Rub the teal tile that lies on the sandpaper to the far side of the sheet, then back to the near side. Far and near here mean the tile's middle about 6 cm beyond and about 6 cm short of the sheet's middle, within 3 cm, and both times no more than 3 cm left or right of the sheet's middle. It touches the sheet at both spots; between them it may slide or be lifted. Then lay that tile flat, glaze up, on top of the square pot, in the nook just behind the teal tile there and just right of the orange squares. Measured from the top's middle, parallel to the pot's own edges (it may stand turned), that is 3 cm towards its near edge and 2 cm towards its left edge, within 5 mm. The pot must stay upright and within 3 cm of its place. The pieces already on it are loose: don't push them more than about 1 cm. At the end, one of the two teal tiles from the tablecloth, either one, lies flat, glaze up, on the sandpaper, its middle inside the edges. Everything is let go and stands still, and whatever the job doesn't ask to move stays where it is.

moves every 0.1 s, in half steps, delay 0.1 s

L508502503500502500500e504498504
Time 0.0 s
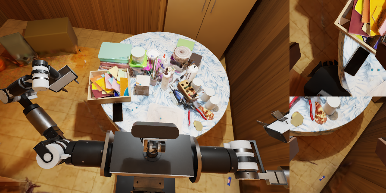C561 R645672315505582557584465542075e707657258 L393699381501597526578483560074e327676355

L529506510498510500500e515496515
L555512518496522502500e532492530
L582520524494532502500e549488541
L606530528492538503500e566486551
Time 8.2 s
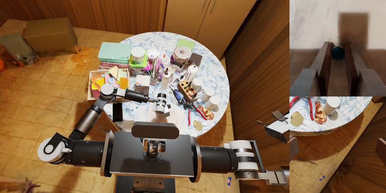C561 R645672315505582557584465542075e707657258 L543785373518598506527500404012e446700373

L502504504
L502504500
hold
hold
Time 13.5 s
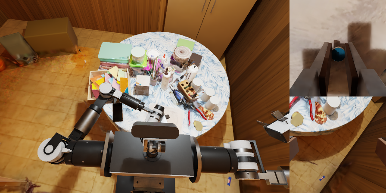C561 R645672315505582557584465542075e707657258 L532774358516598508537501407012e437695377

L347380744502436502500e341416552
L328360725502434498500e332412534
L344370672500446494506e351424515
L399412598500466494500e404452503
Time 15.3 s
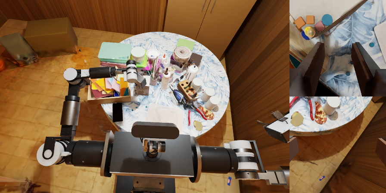C561 R645672315505582557584465542075e707657258 L493743408513598514574500432026e401677384

L505500490500510502500
L505500492500510500500
L506500494500506500500
L506500494500506500500
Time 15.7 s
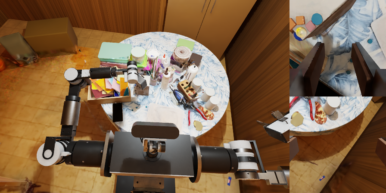C561 R645672315505582557584465542075e707657258 L495743406513598513569500428026e402677384

L504500494500508500500
L504500494500506500500
L504500496498504500500
L504500496498506500500
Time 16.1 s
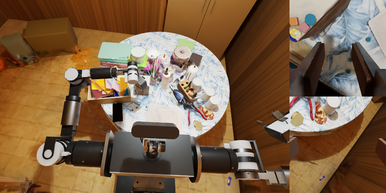C561 R645672315505582557584465542075e707657258 L496743404514598512566500425026e403677384

L504500496
L504500496500504500500
L504500496
L502500496500504500500
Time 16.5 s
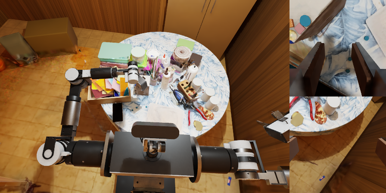C561 R645672315505582557584465542075e707657258 L496743404514598511563500423026e403677384

L502500496500506500500
L504500496
L504500496500504500500
L502500496
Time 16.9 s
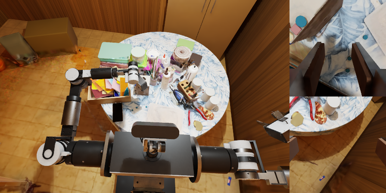C561 R645672315505582557584465542075e707657258 L497743403514598511560500420026e403677384

L502500496500504500500
L504500496500506500500
hold
hold
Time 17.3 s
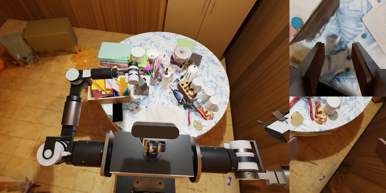C561 R645672315505582557584465542075e707657258 L497743402515598510558500419026e404677384

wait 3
L502506498500504502500e506500500
L509524491500514504500e512502499
L519546483498526504500e520504499
L524562474498534504500e528506498
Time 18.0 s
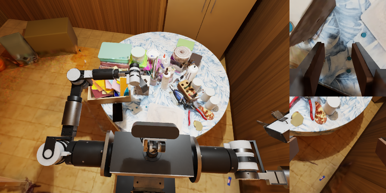C561 R645672315505582557584465542075e707657258 L500748400514599508548500412026e407678384

L526576470498542506500e534510498
L526584466499548508500e540512497
L523586464498546506500e540510495
L517584465498546504500e536510495
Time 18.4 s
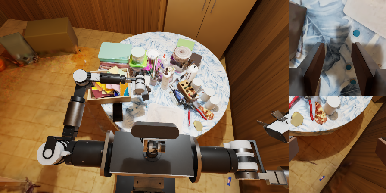C561 R645672315505582557584465542075e707657258 L506766393511599503514501401026e414680384

L512578467498542504500e534512496
L508566473498534504500e532510496
L505550480500526504500e524508496
L501528488500516502500e514504497
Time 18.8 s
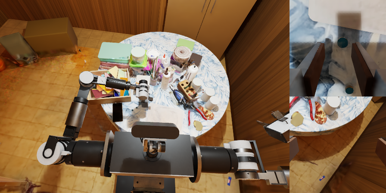C561 R645672315505582557584465542075e707657258 L508780387509600499489500401026e420682383

L500510496500506500500e504500500
hold
hold
hold
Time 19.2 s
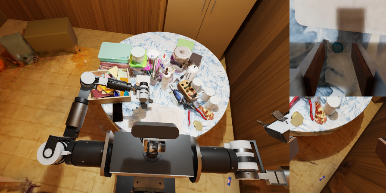C561 R645672315505582557584465542075e707657258 L508782386509600499484500401026e421682382

hold
L500504500
L500506500
L500506500
L500506500
L500506500
L500506500
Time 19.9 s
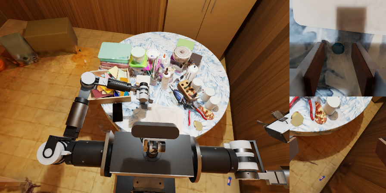C561 R645672315505582557584465542075e707657258 L508784386509600499484500401026e421683382

L500504500
L500504500
L500506500
L500506500
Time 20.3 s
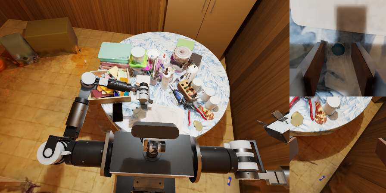C561 R645672315505582557584465542075e707657258 L508784386509600499484500401026e421684383

L500504500
L500504500e496514502
L500506500e496516502
L500506498
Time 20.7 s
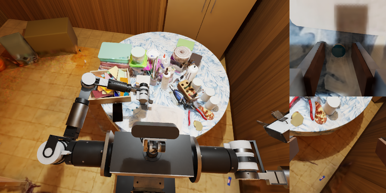C561 R645672315505582557584465542075e707657258 L508785386509600499484500401026e421685383

L500504500
hold
hold
hold
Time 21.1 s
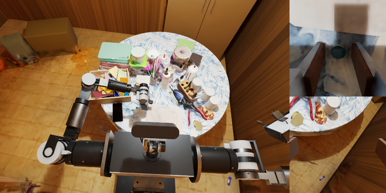C561 R645672315505582557584465542075e707657258 L508786386509600499484500401026e421686383

hold
L500502500500500500495
L500502500500500500495
L500500500500500500492
L500500500500500500492
L500500500500500500492
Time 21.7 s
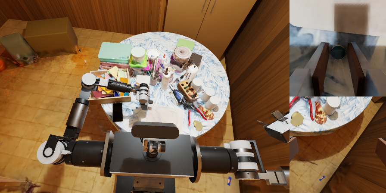C561 R645672315505582557584465542075e707657258 L508786386509600499484500401017e421686383

L500500500500500500493
L500500500500500500495
L500500500500500500495
L500500500500500500495
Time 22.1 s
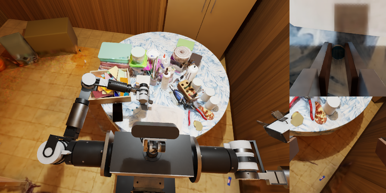C561 R645672315505582557584465542075e707657258 L508786386509600499484500401012e421686383

L500500500500500500506
L500488500
L500476500
L500474500
